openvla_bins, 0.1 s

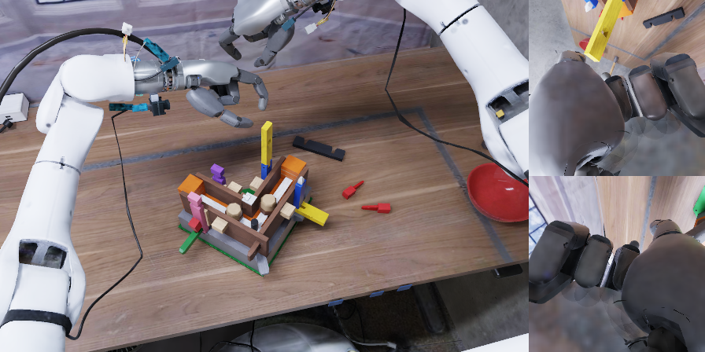R -30 -217 777, -13 38 92, 91 41 -4, 25, tips -31 -140 247, -30 -176 249, -8 -135 151, 11 -139 143, 32 -146 135. L -19 -112 763, 66 67 34, 48 -73 49, 34, tips -23 146 241, -22 188 241, 0 141 147, 18 144 139, 35 150 128. Camera 883, 0 -56 -83

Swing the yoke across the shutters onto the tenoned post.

128 127 126 130 128 127 65 128 128 128 128 128 128 128 128 128 128 128 128 128 128 128 128 127 129 127 130 127 88 128 128 128 128 128 128 128 128 128 128 128 128 128 128 128
